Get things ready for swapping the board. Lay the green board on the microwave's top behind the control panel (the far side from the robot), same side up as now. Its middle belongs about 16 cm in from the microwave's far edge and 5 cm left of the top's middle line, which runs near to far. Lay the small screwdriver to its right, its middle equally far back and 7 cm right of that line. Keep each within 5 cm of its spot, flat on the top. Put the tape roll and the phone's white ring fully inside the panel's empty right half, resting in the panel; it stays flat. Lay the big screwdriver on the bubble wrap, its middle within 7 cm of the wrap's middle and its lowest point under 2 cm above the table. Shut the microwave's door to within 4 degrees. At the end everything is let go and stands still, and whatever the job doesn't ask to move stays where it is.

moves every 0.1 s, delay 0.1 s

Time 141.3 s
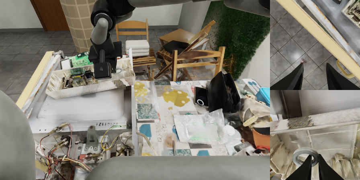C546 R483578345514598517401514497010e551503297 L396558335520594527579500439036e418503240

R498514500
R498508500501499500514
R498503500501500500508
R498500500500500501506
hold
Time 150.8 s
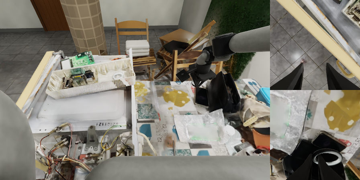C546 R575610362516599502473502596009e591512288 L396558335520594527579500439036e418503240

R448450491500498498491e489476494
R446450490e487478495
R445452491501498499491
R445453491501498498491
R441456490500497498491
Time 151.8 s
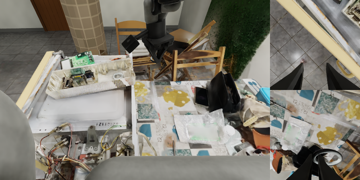C546 R519569349515599501457506590009e572494287 L396558335520594527579500439036e418503240

R433476487498480507492
R433478487498481507492
R439492488498483505492
R446506489499485503492
R462524492502491499492
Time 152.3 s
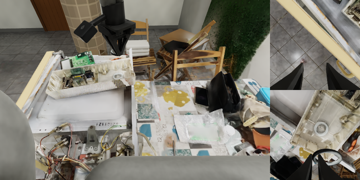C546 R487560343504600500431503572009e560495291 L396558335520594527579500439036e418503240

R473533495504496497492
R484529498504499497492
R490521499503499498492
R495508502
R498502503
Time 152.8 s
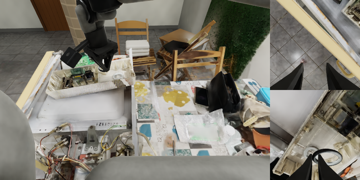C546 R478572339509600504427504568009e550500295 L396558335520594527579500439036e418503240

R499499503
R499499503
R500499502
hold
hold
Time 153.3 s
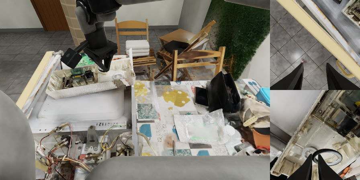C546 R477573340509600505426503568009e550500295 L396558335520594527579500439036e418503240

hold
R500508500
R499515500
R500513499
R499510499
R499509500
R499508499
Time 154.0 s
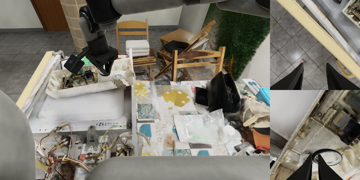C546 R477578341508600505427503568009e550502296 L396558335520594527579500439036e418503240

R499506499
R500506500
R500507500
R500507500
R499506499
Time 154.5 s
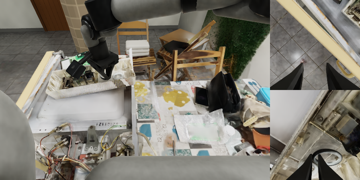C546 R477582340508600505427503568009e549504297 L396558335520594527579500439036e418503240

R500505499
R500502500500500500514
R500500500500500500510
R500499500500500500507
hold
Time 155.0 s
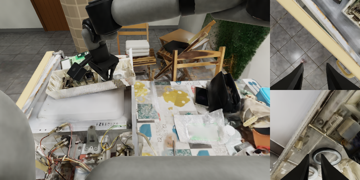C546 R477584340508600505427503568018e549505298 L396558335520594527579500439036e418503240

hold
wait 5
R500486499497500503500
R501473498494500506500
R506459494489501511500
R512454490486501512500
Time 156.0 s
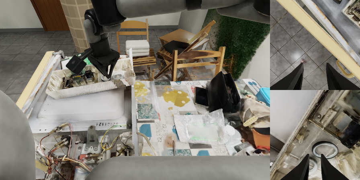C546 R477578340502600499427502568018e554504297 L396558335520594527579500439036e418503240

R532467478490494506510
R549483467494487501510
R558497457495484497515
R561502460497486497510
R561508458497485497516
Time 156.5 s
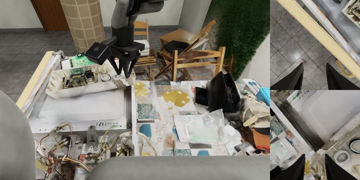C546 R496568325498599485416506554032e575498289 L396558335520594527579500439036e418503240

R559510457497484497512
R555518458498484497516
R551525457498484497511
R542534457499488503506
R535540458500492508500
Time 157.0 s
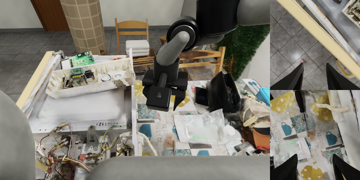C546 R525580303508598481405513527054e595497274 L396558335520594527579500439036e418503240

R529547459500494509500
R522552461500495509500
R515555462500495509500
R512556462499494509500
R511557463499494509500
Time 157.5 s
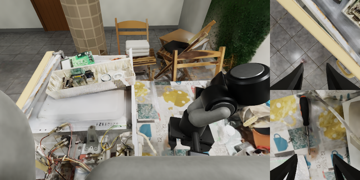C546 R538607283496598482401498515055e606505264 L396558335520594527579500439036e418503240

R511558464500494508500
R510555471499495506500
R506550475499496506500e508540517
R504546483500498503500e509543513
R503544483
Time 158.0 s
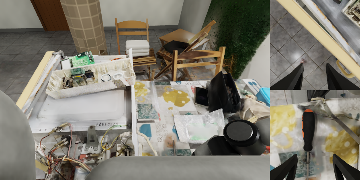C546 R544636268486597482401487506055e608520271 L396558335520594527579500439036e418503240

R500532491
R498522495
R497509499e505514497
R498502501e506508494
R501499498
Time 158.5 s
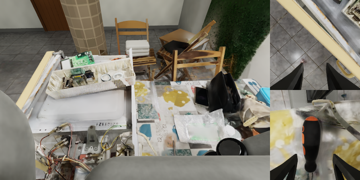C546 R544649266484597482401485507055e609533275 L396558335520594527579500439036e418503240

R500498497
R500498498
R500498498
hold
hold
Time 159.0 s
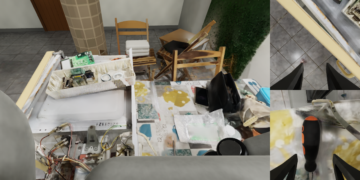C546 R544649266485597481401486507055e610534274 L396558335520594527579500439036e418503240

hold
R501508501500501500500
R501517501500502500500
R501521501500503500500
R498518503501503501500e502520499
R498515503e503517496
R501513499
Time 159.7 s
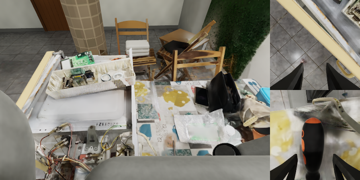C546 R544656265484597482402486510055e610540275 L396558335520594527579500439036e418503240

R502511499
R500510503
R498505504501500501460
R498502503500500501460
R499500503500501501460
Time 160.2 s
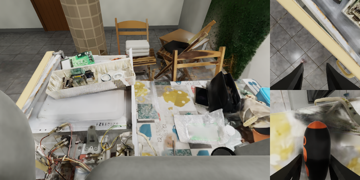C546 R545661264485597480401487510038e610545275 L396558335520594527579500439036e418503240

R499500504501501500466
R499500504501501500466
R499500503501501500466
R499490503
R500480503
R500472503
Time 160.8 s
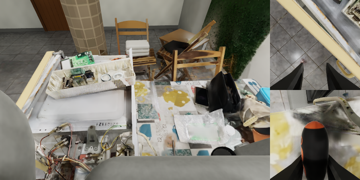C546 R544659265484597481402485510034e610544275 L396558335520594527579500439036e418503240

R503471500e510478484
R502475497e509482484
R502481500
R503490500
R502495500
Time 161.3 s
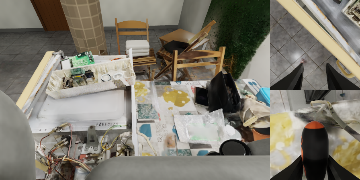C546 R544648265483597482402485511034e613536270 L396558335520594527579500439036e418503240

R500498499
R500498498
R500498498
R500498499
R500499499
R500499499
hold
R505499510
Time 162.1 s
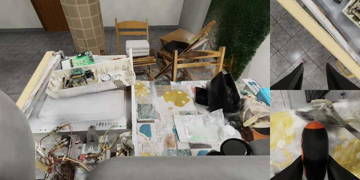C546 R544648265484597482402486511034e613534269 L396558335520594527579500439036e418503240

R511499522501502500490
R520499541502505499490
R524498550503506499490
R528498558504507499490
R530499561503507499490
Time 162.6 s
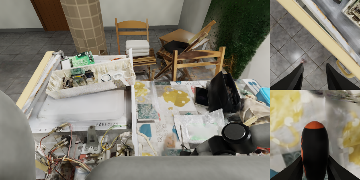C546 R552647280485597483402487515034e613532270 L396558335520594527579500439036e418503240

R532500564501510500490
R530500563499512502490
R526504556498510503490
R523508550498508503490
R513515532498505502490
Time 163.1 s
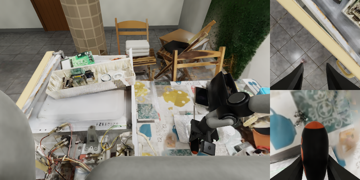C546 R569648311483597486406488532034e611533275 L396558335520594527579500439036e418503240

R506520521500503502490
R498520507
R498518504
R499514503
R499512504
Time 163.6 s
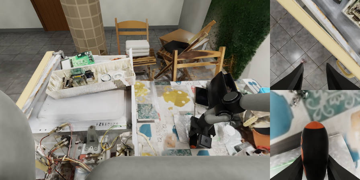C546 R572657318481597485407487535034e608542281 L396558335520594527579500439036e418503240

R497506504500500501518
R498501504500501501518
R498499503501501501517e502502498
R500499502
hold
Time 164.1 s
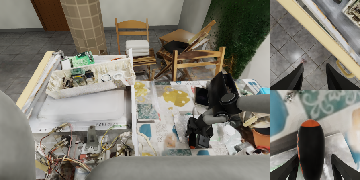C546 R571659319479597486408485536051e607544282 L396558335520594527579500439036e418503240

hold
hold
hold
hold
R501499502
hold
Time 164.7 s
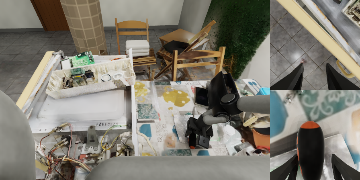C546 R571660319479597486408485536051e608544281 L396558335520594527579500439036e418503240

hold
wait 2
R500488500
R500477500
R500463501
R502456500
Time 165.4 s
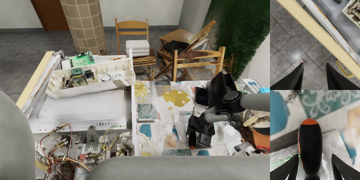C546 R571654320479597487408485536051e609540279 L396558335520594527579500439036e418503240

R504448498
R505443499
R505448500
R506455499
R504469497
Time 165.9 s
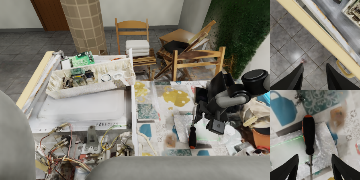C546 R573629321479597487408485536051e612525272 L396558335520594527579500439036e418503240

R501479496
R499489496
R498496495
R498499496
R498499496
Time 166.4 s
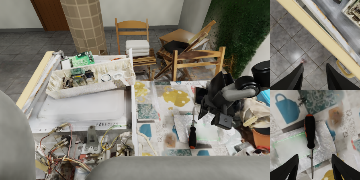C546 R575622321479597488408485536051e613520269 L396558335520594527579500439036e418503240

R498499496
R498499496
R498499497
R498499499
hold
hold
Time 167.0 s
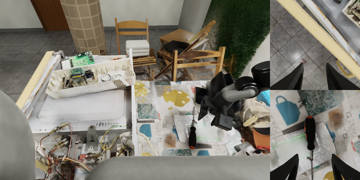C546 R574622320479597487408485536051e613520269 L396558335520594527579500439036e418503240

hold
hold
hold
hold
hold
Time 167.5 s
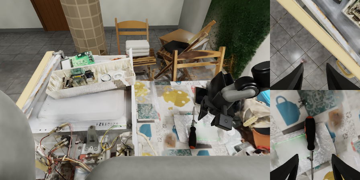C546 R574622320479597486408485536051e613520269 L396558335520594527579500439036e418503240

hold
hold
hold
hold
hold
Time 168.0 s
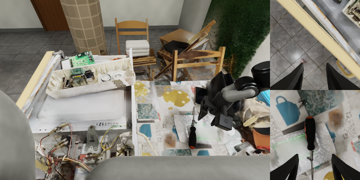C546 R574622319479597486408485536051e613520269 L396558335520594527579500439036e418503240

done
